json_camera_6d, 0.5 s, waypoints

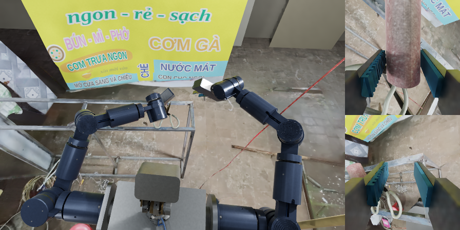R 134 -114 1128, -41 4 91, 85 37 37, 31. L -52 -58 1177, 9 4 99, 76 -65 -4, 39. Camera 2047, 2 -52 -85
{"right": {"position": [0.134, -0.114, 1.128], "rotation": [0.322, -0.927, 0.190, 0.852, 0.372, 0.368], "gripper": 0.031}, "left": {"position": [-0.052, -0.058, 1.177], "rotation": [-0.646, -0.758, 0.094, 0.758, -0.651, -0.043], "gripper": 0.039}}

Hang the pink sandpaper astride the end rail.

{"right": {"position": [0.134, -0.114, 1.128], "rotation": [0.323, -0.927, 0.190, 0.852, 0.372, 0.368], "gripper": 0.030}, "left": {"position": [0.029, -0.016, 1.166], "rotation": [-0.153, -0.963, 0.222, 0.911, -0.225, -0.346], "gripper": 0.038}}
